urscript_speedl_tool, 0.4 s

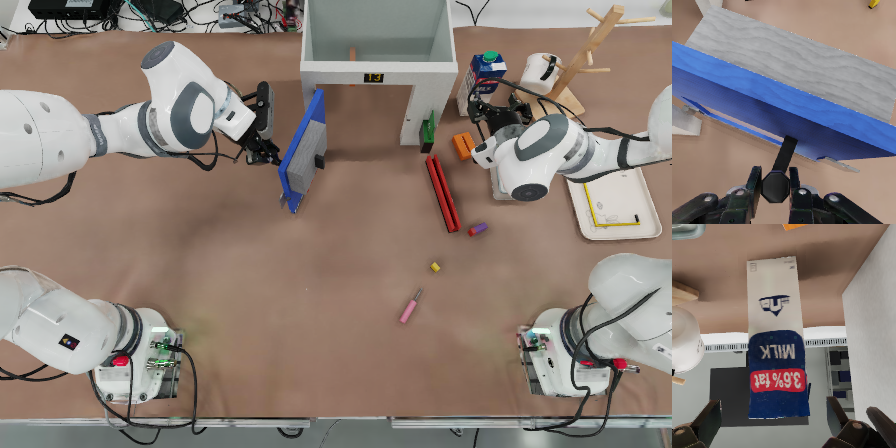R 405 858 684, 3 30 95, -100 0 4, 85. L -159 833 492, 42 91 -1, 4 -3 -100, 23. Camera 1043, -1 94 35, 100 1 0

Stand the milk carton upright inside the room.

speedl(in_tool([0.001, -0.001, 0.023, 0.00, 0.00, 0.01]), a=5) # right
rq_move(0) # right
speedl(in_tool([0.000, 0.000, 0.000, 0.00, 0.00, 0.00]), a=5) # left
rq_move(255) # left
